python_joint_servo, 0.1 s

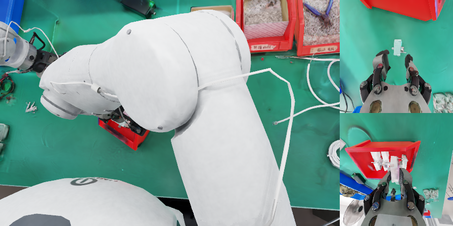R joints 33 -108 -39 -87 -133 -22 -47, 311 103 169, 7 -1 -100, -86 51 -6, 21. L joints -22 -54 69 -71 59 -38 34, 427 307 105, -9 -39 -92, -96 29 -2, 41. Camera 151 -200 850, 21 24 -95, 5 -97 -23
right.servo_j([0.580, -1.880, -0.682, -1.518, -2.316, -0.392, -0.826])
right.gripper.move(0.021)
left.servo_j([-0.382, -0.948, 1.207, -1.233, 1.034, -0.660, 0.587])
left.gripper.move(0.041)

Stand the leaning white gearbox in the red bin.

right.servo_j([0.472, -1.953, -0.719, -1.398, -2.379, -0.395, -0.911])
right.gripper.move(0.000)
left.gripper.move(0.040)
